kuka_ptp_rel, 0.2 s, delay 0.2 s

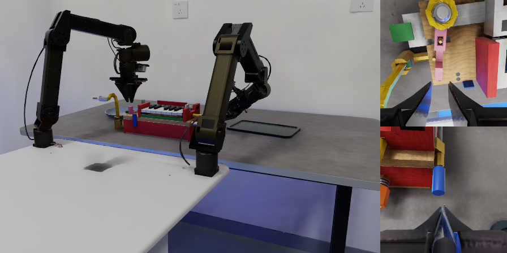R joints -5 117 83 -57 -49 -98, 382 -210 61, 3 75 -66, 100 -1 3, 0. L joints -30 102 90 -77 1 -23, 280 134 134, -2 -2 -100, -13 -99 2, 19. Camera -817 -631 371, 88 40 -26, 41 -91 -1

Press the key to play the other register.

R: PTP_REL {A1 0.02, A2 0.03, A3 -0.01, A4 0.20, A5 0.13, A6 0.03}
L: PTP_REL {A1 -0.03, A2 -0.03, A3 -0.05, A4 -0.02, A5 0.09, A6 -0.03}
L: GRIP(18.2)
